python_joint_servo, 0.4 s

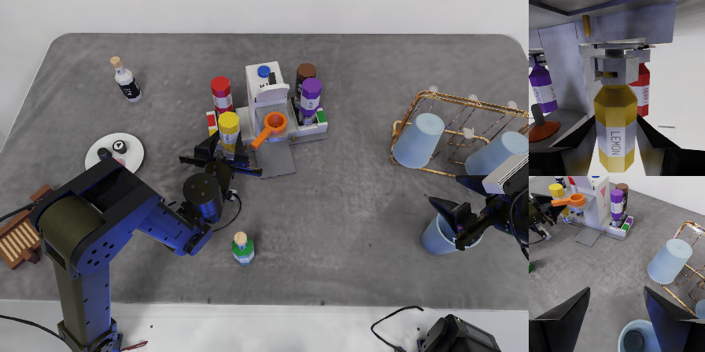R joints -29 50 53 -61 -46 -51, 233 -290 223, 64 46 -62, 58 -81 0, 58. L joints -38 116 35 81 -27 -178, 413 88 114, 98 -17 -4, 17 98 4, 40. Camera -1 -3 726, 46 2 -89, 2 -100 -1
right.servo_j([-0.506, 0.876, 0.927, -1.057, -0.802, -0.886])
right.gripper.move(0.058)
left.servo_j([-0.660, 2.032, 0.617, 1.415, -0.477, -3.104])
left.gripper.move(0.040)

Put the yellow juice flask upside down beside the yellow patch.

left.servo_j([-0.659, 2.027, 0.617, 1.453, -0.475, -3.109])
left.gripper.move(0.000)
